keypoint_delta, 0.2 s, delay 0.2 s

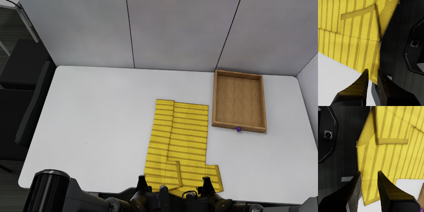R 153 910 150, -20 89 40, -9 -43 90, 27. L -36 909 157, 16 88 44, 7 43 -90, 15. Camera 960, 0 87 49, 100 0 0

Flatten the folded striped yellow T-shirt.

R509447517523506490528504503 L504467490501506493488493517
